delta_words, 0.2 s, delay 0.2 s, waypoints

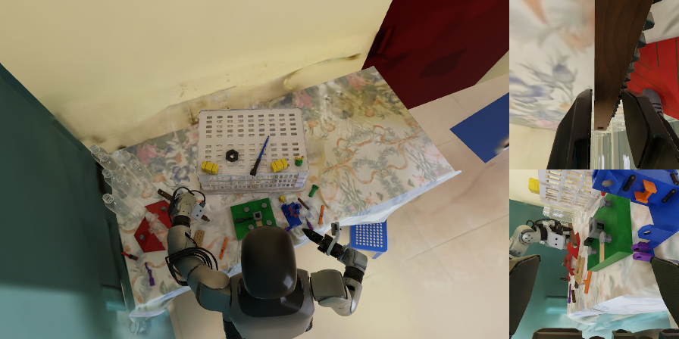R 191 1070 255, -81 18 56, 27 96 8, 82. L -296 1112 383, -40 88 27, -51 3 -86, 21. Camera 1163, 0 90 43, 100 0 0

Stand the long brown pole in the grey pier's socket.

R down 1 near 1 tipaway 0 L right 10 up 90 near 20 tipaway 1 ccw 1 tipright 2 close 21
